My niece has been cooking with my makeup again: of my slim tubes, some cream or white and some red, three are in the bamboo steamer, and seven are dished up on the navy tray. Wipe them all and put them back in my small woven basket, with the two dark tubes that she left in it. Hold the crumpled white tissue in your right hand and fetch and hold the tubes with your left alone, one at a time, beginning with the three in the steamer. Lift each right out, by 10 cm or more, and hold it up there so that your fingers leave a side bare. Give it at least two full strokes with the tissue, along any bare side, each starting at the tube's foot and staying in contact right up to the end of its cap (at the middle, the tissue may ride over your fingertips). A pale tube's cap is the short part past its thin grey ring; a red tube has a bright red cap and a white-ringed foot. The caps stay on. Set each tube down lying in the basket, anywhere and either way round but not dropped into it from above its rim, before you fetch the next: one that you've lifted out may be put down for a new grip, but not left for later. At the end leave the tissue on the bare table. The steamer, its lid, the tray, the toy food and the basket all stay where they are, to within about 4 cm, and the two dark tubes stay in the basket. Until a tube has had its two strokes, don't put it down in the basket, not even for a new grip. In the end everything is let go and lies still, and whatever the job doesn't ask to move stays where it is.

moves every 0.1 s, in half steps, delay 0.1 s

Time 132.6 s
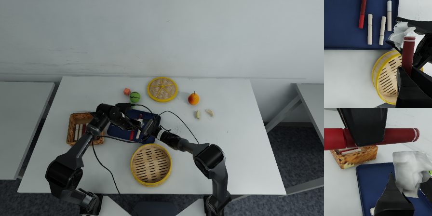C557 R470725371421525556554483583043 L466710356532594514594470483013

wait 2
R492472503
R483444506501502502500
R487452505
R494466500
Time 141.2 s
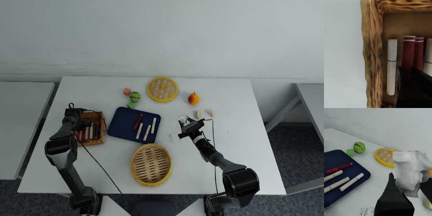C557 R529718374459525588588485545043 L377754374476597508597523512013

L496502499
L496498499
L496498499
L496498499
L496498499
L497498499
hold
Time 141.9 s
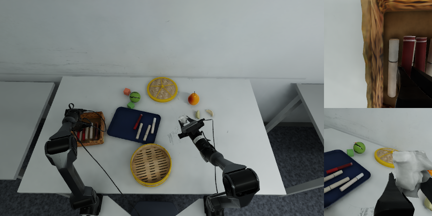C557 R529718374459525588588485545043 L376754374476597508597523512013

hold
hold
L500498500500500500514
L500498500500500500511
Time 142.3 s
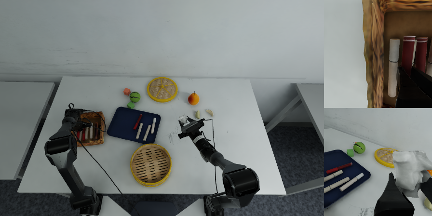C557 R529718374459525588588485545043 L376754374476597508596523512016

L500498500500500500507
hold
hold
hold
